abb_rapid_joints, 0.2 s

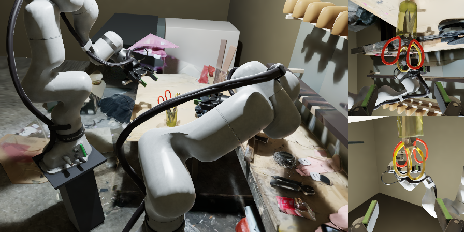R joints -29 58 47 -99 51 108 50, 537 50 192, -34 94 0, -94 -34 3, 84. L joints 58 5 -33 -140 -61 105 -41, 451 284 212, 17 -88 -44, 97 24 -10, 86. Camera -321 -675 840, 58 60 -56, 72 -70 0
T_ROB_R: MoveAbsJ [-28.7,57.8,46.9,-98.9,51.1,107.9,50.3], vmax, fine, tool0;
T_ROB_R: g_MoveTo 84.0;
T_ROB_L: MoveAbsJ [58.1,5.5,-32.5,-139.8,-61.1,105.3,-41.1], vmax, fine, tool0;
T_ROB_L: g_MoveTo 85.6;

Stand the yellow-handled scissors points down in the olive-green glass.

T_ROB_R: MoveAbsJ [-29.6,55.2,47.3,-101.7,52.0,108.1,52.1], vmax, fine, tool0;
T_ROB_R: g_MoveTo 85.6;
T_ROB_L: MoveAbsJ [58.4,3.2,-32.4,-140.1,-60.9,103.5,-42.9], vmax, fine, tool0;
T_ROB_L: g_MoveTo 85.4;
